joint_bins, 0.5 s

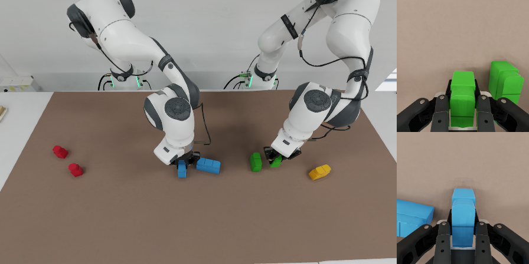R joints 14 36 18 -87 -13 121 37, 608 -64 39, -2 0 -100, -1 -100 0, 31. L joints -137 -35 117 -110 37 122 -33, 601 304 53, -1 -1 -100, -2 -100 1, 31. Camera 989 -29 791, -59 4 -81, 3 100 2

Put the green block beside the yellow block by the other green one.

128 130 128 126 127 132 129 144 126 124 132 126 133 133 126 0
